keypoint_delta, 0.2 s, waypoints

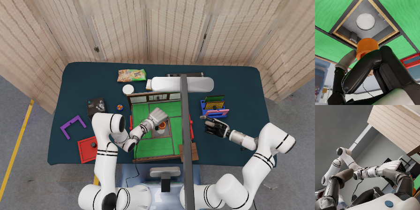R 252 981 342, -89 -43 16, -23 72 66, 53, tips 13 88 130, 5 135 152, -8 77 94, -25 82 77, -43 75 77. L 37 1109 359, 40 87 -29, 62 -2 78, 42, tips 21 91 123, 44 127 144, 34 76 79, 51 74 70, 61 80 51. Camera 1238, 1 92 40, 100 -1 0

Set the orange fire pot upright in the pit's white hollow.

R499501500503493495498503504t500501499i500500500l500500500 L501517501469504466521501531t500500500i500500500m500500500
